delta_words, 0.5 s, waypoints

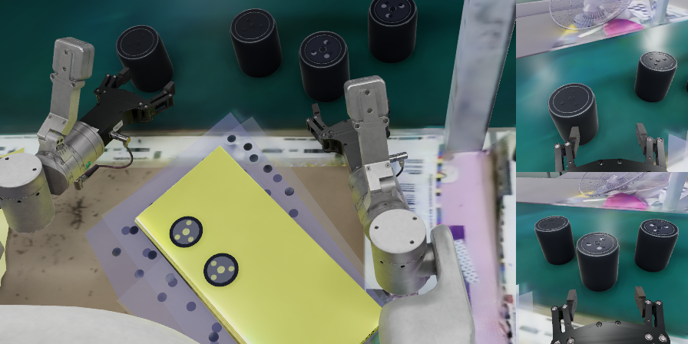R 2 763 525, -18 26 95, 98 -1 19, 71. L -281 753 590, 41 34 85, 90 0 -43, 70. Camera 832, -13 86 49, 99 15 0

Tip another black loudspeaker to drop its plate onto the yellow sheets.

R left 9 down 6 away 20 tipaway 0 L left 27 up 8 away 2 ccw 4 open 1
